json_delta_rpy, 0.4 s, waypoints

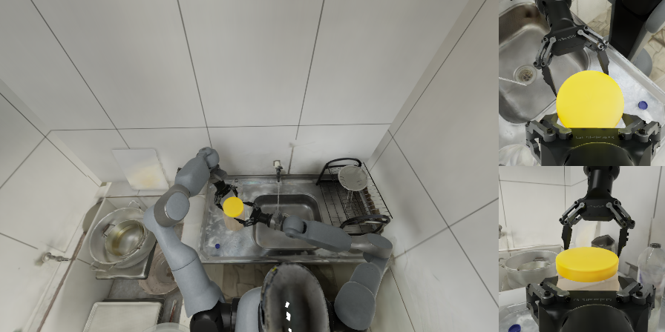R 468 157 181, 41 90 -17, 91 -41 1, 96. L 491 196 197, -29 -30 -91, -73 69 0, 100. Camera -55 77 1184, 63 2 -77, 0 -100 -2

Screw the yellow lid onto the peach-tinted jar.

{"right": {"position": {"x": -1.8, "y": -4.1, "z": 0.2}, "rotation": {"roll": 0.1, "pitch": 0.2, "yaw": 0.3}, "grip": 1.00}, "left": {"position": {"x": 0.3, "y": -0.1, "z": -0.2}, "rotation": {"roll": -0.8, "pitch": 0.5, "yaw": -0.4}, "grip": 1.00}}
